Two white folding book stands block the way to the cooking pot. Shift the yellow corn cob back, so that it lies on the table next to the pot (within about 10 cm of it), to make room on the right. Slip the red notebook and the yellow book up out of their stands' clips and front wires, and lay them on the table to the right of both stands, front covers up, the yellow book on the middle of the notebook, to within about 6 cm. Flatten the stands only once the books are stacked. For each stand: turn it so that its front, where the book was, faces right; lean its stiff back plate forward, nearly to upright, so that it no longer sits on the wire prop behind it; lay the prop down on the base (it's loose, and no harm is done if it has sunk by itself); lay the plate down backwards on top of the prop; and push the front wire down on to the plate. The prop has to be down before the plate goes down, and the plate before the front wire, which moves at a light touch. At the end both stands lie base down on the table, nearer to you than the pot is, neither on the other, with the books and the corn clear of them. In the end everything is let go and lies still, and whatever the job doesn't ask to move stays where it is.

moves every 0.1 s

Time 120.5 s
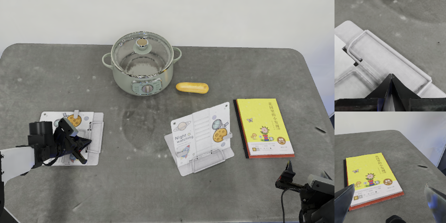C559 R605664308527533590596501471088 L443706344554569548569496428000

L502460502
L517459501497502499500
L530466499493505498500
L535475498492505497500
L533481499492504497500
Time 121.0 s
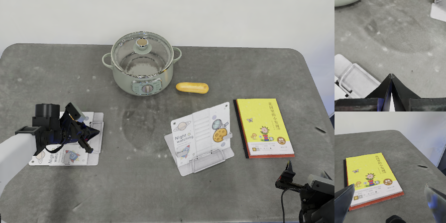C559 R605664308527533590596501471088 L455690345559570539564489424000

L531484500493503498500
L531484501494503498500
L531484500494504498500
L530484501494503498500
L531484501494504497500
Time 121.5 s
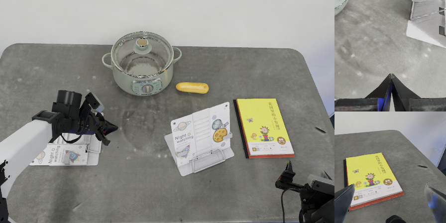C559 R605664308527533590596501471088 L471682345565570528557478421000

L532484501493504497500
L532483501494504497500
L532483500494504497500
L532482500494504497500
L531483500494504497500
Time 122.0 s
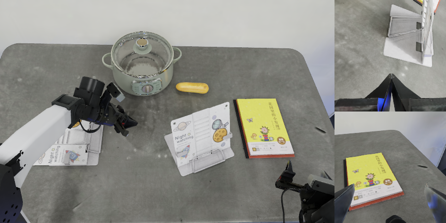C559 R605664308527533590596501471088 L487674345571569515549467419000

L531482499494504497500
L531481499493504497500
L531481499494504497500
L517490499496503499500
L515493500496502499500
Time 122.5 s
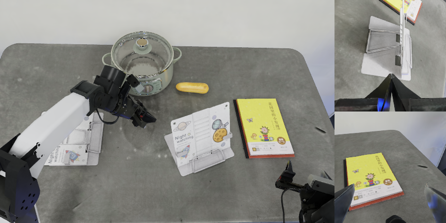C559 R605664308527533590596501471088 L500667345575566504542457420000

L517493502496503499500
L519492503497503498500
L516494501497503498500
L512495502
L508497502499501500500
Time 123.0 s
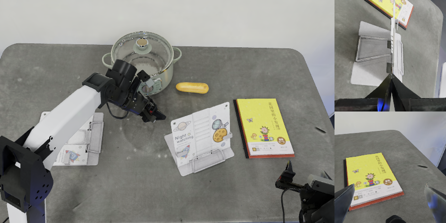C559 R605664308527533590596501471088 L508664345577564497537452421000

L507498502
L506499502499501500500
L507499503
L507498503499501499500
L507498503
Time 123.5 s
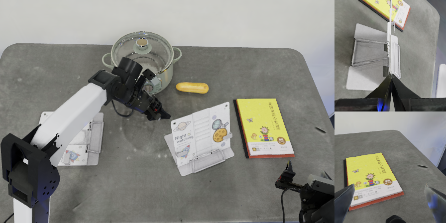C559 R605664308527533590596501471088 L511664346577563494535450421000

L505499502
L502500501
L500500502
L500500503
L500499503
L500499503
L500500502
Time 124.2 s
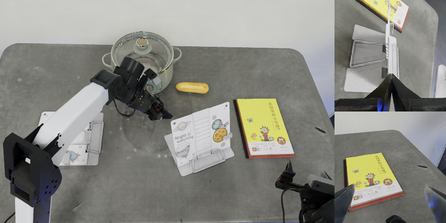C559 R605664308527533590596501471088 L512664346577563494535449422000

L499500502
L499500502
L500500502
L500500502
L499500502
L499500502
L500500502
L500500503
L500500502
L499500502
L499500502
L500499503
L500499503
L500499503
L500499502
L500500502
L500500502
L499500503
L499500502
L500499502501501500540
L500499503501501500540
L499500502501500500537
L499500502502500500517
L499500503502500500505
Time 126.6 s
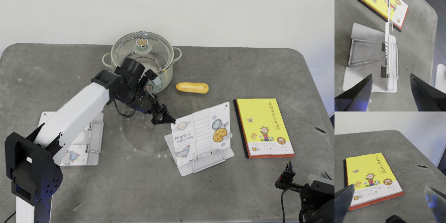C559 R605664308527533590596501471088 L513664345577563492535448422047

L499497504
L499497503
L499498503
L503502503
L507505502
L515513500
L519519500
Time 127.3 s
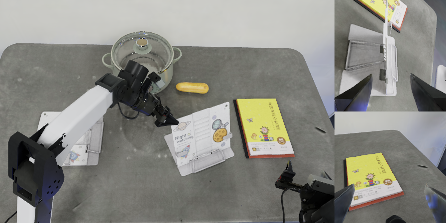C559 R605664308527533590596501471088 L516667344578562492533448422047

L515516502
L512513504
L511511505503499501500
L511512504
L508510503
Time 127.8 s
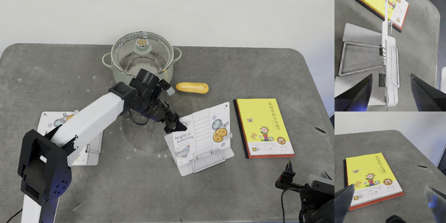C559 R605664308527533590596501471088 L522673343578563492533448421047

L506508504
L504506504
L504507504
L505507504
L505507504
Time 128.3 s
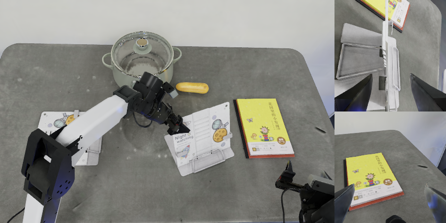C559 R605664308527533590596501471088 L525676343578563492533448421047

L504506503
L502504504
L501503505
L500502505
L500502505
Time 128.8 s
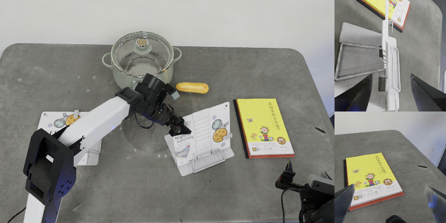C559 R605664308527533590596501471088 L526677343578563492534448421047

L500501504
L500501504
L500501505
L499501505
L499501505
L499501504
L499501504
L499501505
L500500505
L499500505
L499501505
L499501505
L499500505
L500500505
L499501505
L499500505
L499501505
L499501505
L499500505
L499500505
L499501505
L499501505502499501460
L499500505502499501460
L499500505502499501467
L499501504502499501487
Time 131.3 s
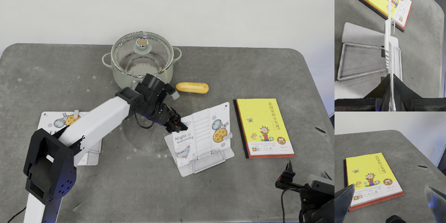C559 R605664308527533590596501471088 L526677343577563493534449421002

L501499503
L501499503
L500499503
L501499503
L501499503
L500499503
L500499503
L501499503
L501499503
L499499501501497500498
L498499499501494500498
L495498494501487500498
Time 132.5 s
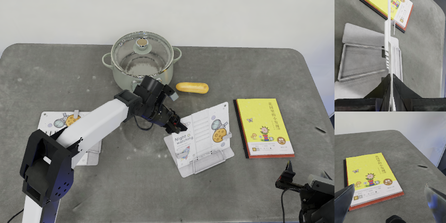C559 R605664308527533590596501471088 L525677342578563496537449422002

L493498491501482500498
L493497491502478501499
L492497493502476501498
L491497496502474501498
L490497500503473501498
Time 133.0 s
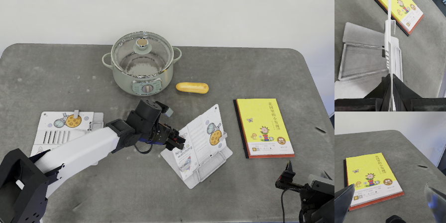C559 R605664308527533590596501471088 L523678332576563516557448436002

L489496501503472502498
L489496502503471502498
L489496503503471502498
L489496503504470502498
L488496503504470502498
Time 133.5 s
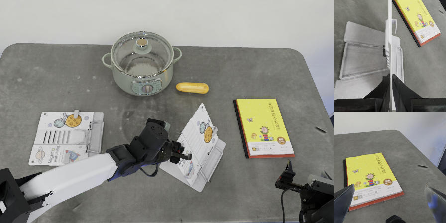C559 R605664308527533590596501471088 L522678326564565541576449460002

L488496503504470501498
L488496503504471501498
L488496502504471502498
L488496502504472503498
L488497503504472504498
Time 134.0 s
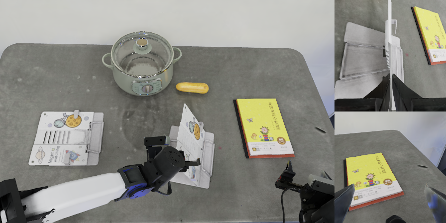C559 R605664308527533590596501471088 L521677321545565561586450489002

L487500506504478509498
L486502507504482514498
L486502509504488521498
L485502509504492527498
L488503508504495530498
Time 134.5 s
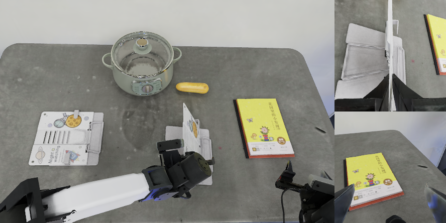C559 R605664308527533590596501471088 L526675321527569567593463501003

L490503508504495533498
L493504507504496535498
L494505507504497535498
L486507507503497527498
L485507507503497526498
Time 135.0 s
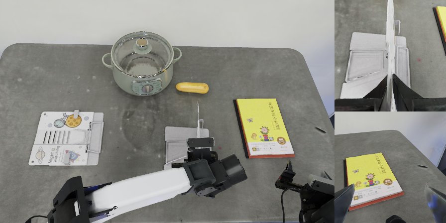C559 R605664308527533590596501471088 L534673322506573568600490502003

L488507508503498527497
L488507506503499525497
L485508506502499522497
L484507506502499521497
L485505506502499512497
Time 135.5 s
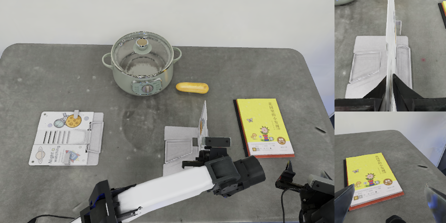C559 R605664308527533590596501471088 L538672322495572569600505502004

L486503506502499504497
L491501506502499497497
L497499506502499493497
L497499505501500496497
L497500505
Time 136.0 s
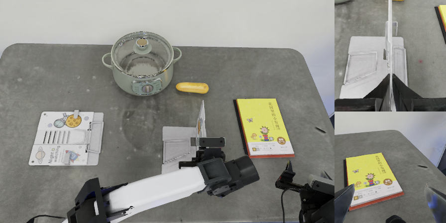C559 R605664308527533590596501471088 L537673322500572569600498502002

L496500505
L495500505
L495500505
L495500504
L495500504
L495500504
L495500504
L495500504
L495500504
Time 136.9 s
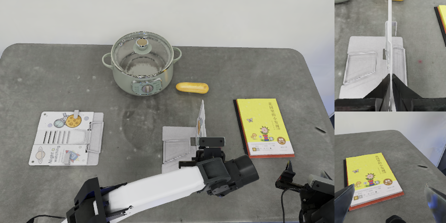C559 R605664308527533590596501471088 L537673322501572569600497502002

L496500504
L497499503
L497499502
L497500502
L497500502
L497499502
L497499502
L497500502
L497500502
L497500502
L497500502
L497499502
L497500502
L497499502
L497499502501499501526
L497500502501499501526
L499499502502499501518
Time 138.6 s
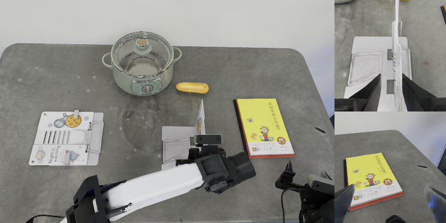C559 R605664308527533590596501471088 L534673324498572569600500504026

L503497500
L505497498
L505496498
L505496498
L505496490
L505496482
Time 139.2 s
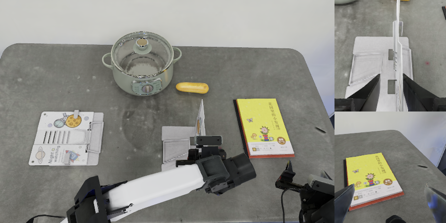C559 R605664308527533590596501471088 L534674323497572569600501504027

L504495470
L503491463501500497500
L503490464502500497500
L501493464502502497500
L498496464503503497500
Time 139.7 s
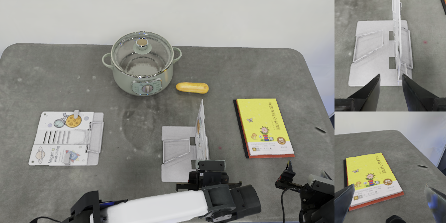C559 R605664308527533590596501471088 L533674306498572569600502501027

L500494475503502496500
L495499490505507495500
L487507499506512495500
L486509510508516494500
L490508518508518493500
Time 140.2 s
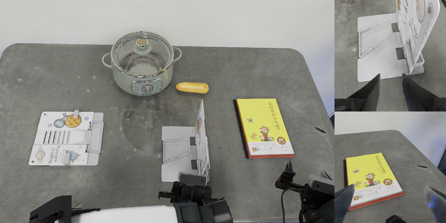C559 R605664308527533590596501471088 L524681303509568572599501486027

L498503516507514494500
L504502519506514494500
L503506524506516495500
L503505525506515495500
L508503527507515495500
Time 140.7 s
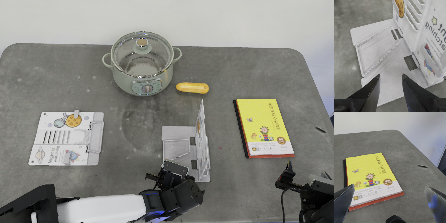C559 R605664308527533590596501471088 L519688315525563573594500467027

L511503528508516495500
L511503530508515495500
L510508529508514495500
L511512526508513495500
L511510520507511496500
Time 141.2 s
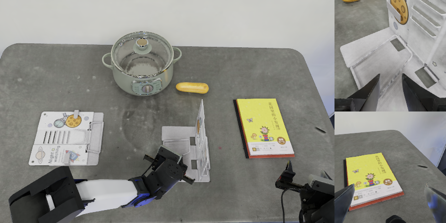C559 R605664308527533590596501471088 L519697329540557572587501451027

L511513512506508496500
L511519507505505496500
L508520503503503496500
L507514501503502496500
L509505500503502496500
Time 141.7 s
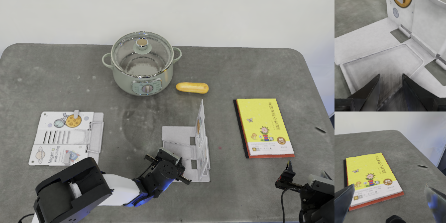C559 R605664308527533590596501471088 L520707332544553572585502448027

L508503499502502497500
L505503497
L505503496
L504503495
L504503495499503500500
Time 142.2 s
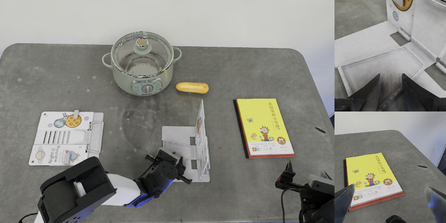C559 R605664308527533590596501471088 L521707333545551574585501448027

L503495495499503500500
L503487495
L502470495499503501500
L503452497500503499500
L506440497499505499500
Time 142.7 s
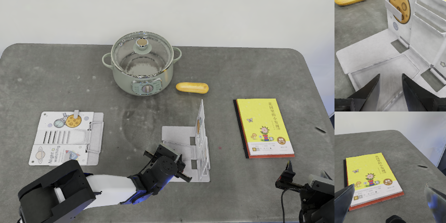C559 R605664308527533590596501471088 L520697332544554571584502446027

L508439495498508501500
L508441494496510503500
L508442494494511505500
L508443496493512505500
L509443498493512505500
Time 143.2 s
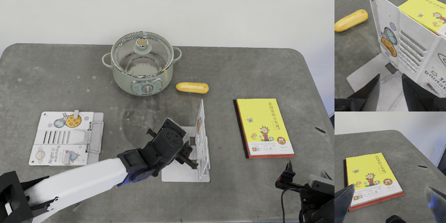C559 R605664308527533590596501471088 L522669332549563560576502436027

L514448498494512505500
L518451498494511504500
L518468496495509503500
L515480496496507502500
L511489496498504501500
